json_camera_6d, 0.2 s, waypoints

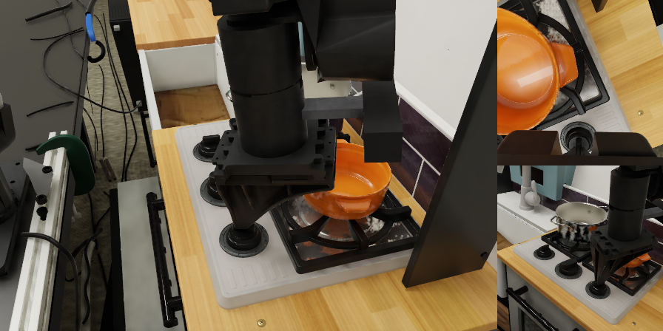R -8 50 428, 15 80 58, -19 60 -78, 5. Camera 343, 0 -79 -61
{"arm": {"position": [-0.008, 0.050, 0.428], "rotation": [0.971, -0.012, -0.240, -0.186, 0.596, -0.781], "gripper": 0.005}}

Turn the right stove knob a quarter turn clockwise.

{"arm": {"position": [-0.008, 0.052, 0.430], "rotation": [0.883, 0.146, -0.446, -0.448, 0.542, -0.710], "gripper": 0.000}}
